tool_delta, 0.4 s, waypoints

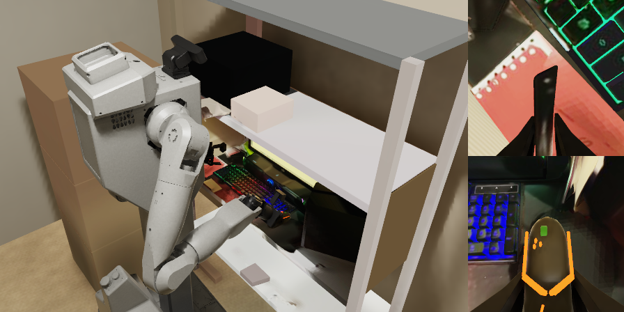R 179 1237 1354, 56 71 42, 60 0 -80, 40. L -117 1276 1808, 26 95 18, -1 19 -98, 18. Camera 1307, 0 56 83, 100 0 0

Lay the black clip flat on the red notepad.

R501498500500500500493 L500500501500500500516
